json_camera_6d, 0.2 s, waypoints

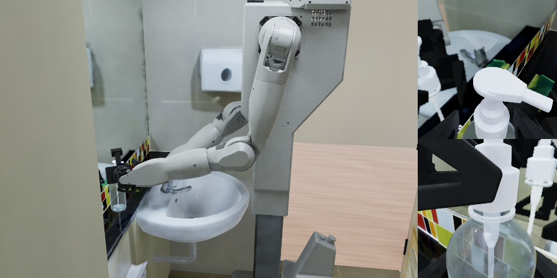R -389 199 1796, -87 17 -46, -49 -30 82, 65. L -393 137 1762, -39 -5 92, 91 -14 38, 48. Base. Camera 911, 0 -94 -34
{"right": {"position": [-0.389, 0.199, 1.796], "rotation": [-0.001, -0.938, -0.347, -0.493, -0.302, 0.816], "gripper": 0.065}, "left": {"position": [-0.393, 0.137, 1.762], "rotation": [-0.107, -0.989, -0.097, 0.913, -0.137, 0.384], "gripper": 0.048}, "base": [0.000, 0.000, 0.000]}

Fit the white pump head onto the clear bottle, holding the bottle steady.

{"right": {"position": [-0.389, 0.199, 1.796], "rotation": [-0.001, -0.938, -0.348, -0.494, -0.302, 0.815], "gripper": 0.058}, "left": {"position": [-0.392, 0.138, 1.763], "rotation": [-0.108, -0.989, -0.098, 0.913, -0.138, 0.383], "gripper": 0.050}, "base": [0.000, 0.000, 0.000]}
